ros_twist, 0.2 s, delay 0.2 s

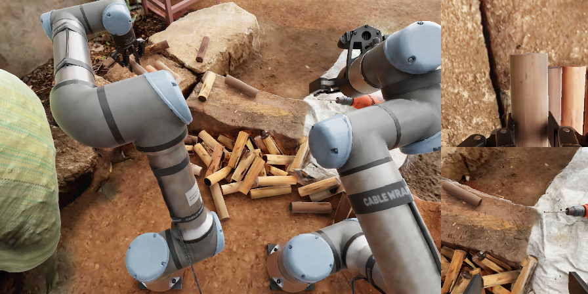R 377 -273 440, 50 -1 -87, 0 -100 1, 88. L 676 353 251, -3 0 -100, 71 -71 -2, 35. Camera -96 20 964, 50 0 -86, 0 -100 0

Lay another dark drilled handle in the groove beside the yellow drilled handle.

right_twist: {linear: {x: 0.000, y: 0.000, z: 0.000}, angular: {x: 0.00, y: 0.00, z: 0.00}}
right_gripper: {position: 0.088}
left_twist: {linear: {x: -0.001, y: -0.023, z: -0.032}, angular: {x: 0.00, y: 0.00, z: 0.00}}
left_gripper: {position: 0.000}
